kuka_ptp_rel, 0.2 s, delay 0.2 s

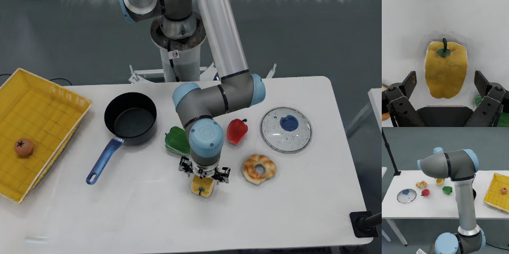R joints 138 -123 -88 -59 90 35, 549 403 50, 0 0 -100, 22 -98 0, 88. Camera 827 523 1000, -39 -22 -89, -48 88 -1

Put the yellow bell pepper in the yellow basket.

PTP_REL {A1 0.01, A2 -0.08, A3 0.05, A4 -0.23, A5 0.13, A6 0.03}
GRIP(47.9)
